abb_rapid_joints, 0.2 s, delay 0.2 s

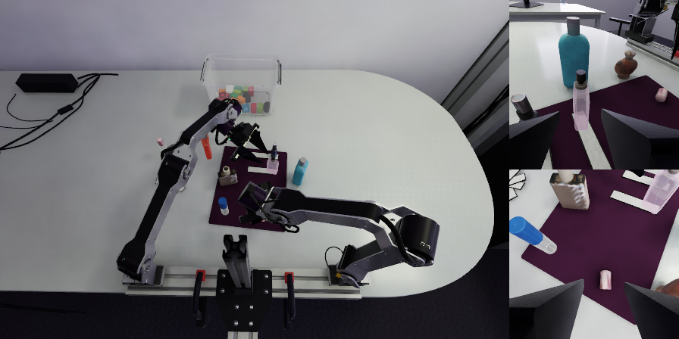R joints 63 83 45 -32 17 39, 180 -53 101, 40 15 -90, 36 -93 0, 43. L joints -24 159 140 -77 59 98, 393 -52 75, -41 -76 -50, -88 47 -1, 45. Camera -135 -35 884, 50 1 -86, 0 -100 -1
T_ROB_R: MoveAbsJ [62.9,82.6,45.2,-32.5,17.2,38.9], vmax, fine, tool0;
T_ROB_R: g_MoveTo 42.7;
T_ROB_L: MoveAbsJ [-23.8,158.8,139.7,-77.2,59.3,97.6], vmax, fine, tool0;
T_ROB_L: g_MoveTo 44.7;

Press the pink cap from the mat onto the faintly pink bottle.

T_ROB_R: MoveAbsJ [50.7,104.3,66.4,-53.3,-0.5,31.0], vmax, fine, tool0;
T_ROB_R: g_MoveTo 43.5;
T_ROB_L: g_MoveTo 43.7;
